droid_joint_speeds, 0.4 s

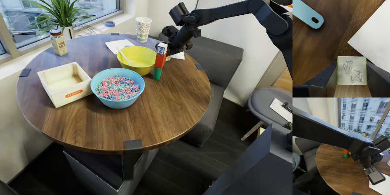R joints -18 138 111 -33 1 2, 554 -182 27, 48 -18 -86, -34 -94 0, 28. Camera 269 497 405, 35 -65 -67, -83 -55 10

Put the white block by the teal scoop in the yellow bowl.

[0.06, -0.12, 0.15, -0.14, -0.04, -0.04, 0.73]
